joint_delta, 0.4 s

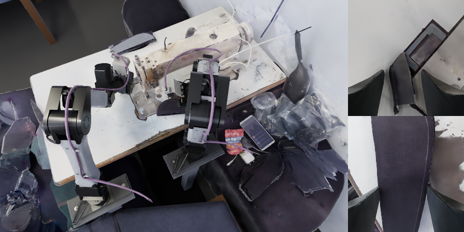R joints -35 82 43 -57 -30 -107, 193 -257 34, 21 45 -86, 94 -35 5, 63. L joints -27 116 56 28 19 11, 420 -75 19, 57 -65 -50, -75 -66 0, 50. Camera -203 -9 857, 40 -19 -90, -44 -90 -1

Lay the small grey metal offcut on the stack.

R500500500500500500516 L500498491496489493493
